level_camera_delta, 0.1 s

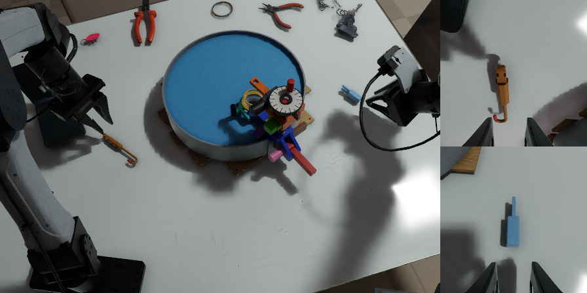R 273 695 469, -51 70 50, 72 4 69, 26. L -291 680 422, 31 92 -22, 62 -2 78, 25. Camera 737, -6 88 47, 100 7 0

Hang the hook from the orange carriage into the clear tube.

R500500500500500500499 L501508495496499500499
